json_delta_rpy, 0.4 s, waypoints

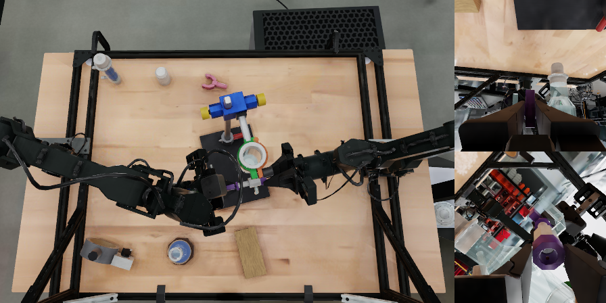R -66 -89 228, -24 97 0, -69 -17 70, 23. L -88 -5 227, 19 -74 -64, 97 24 0, 10. Camera -160 -3 949, 21 1 -98, 0 -100 -1

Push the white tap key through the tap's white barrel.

{"right": {"position": {"x": 0.2, "y": 0.1, "z": 0.7}, "rotation": {"roll": 0.3, "pitch": 0.0, "yaw": 0.6}, "grip": 0.00}, "left": {"position": {"x": 1.0, "y": -7.2, "z": 0.6}, "rotation": {"roll": 0.5, "pitch": 0.6, "yaw": 0.0}, "grip": 0.00}}
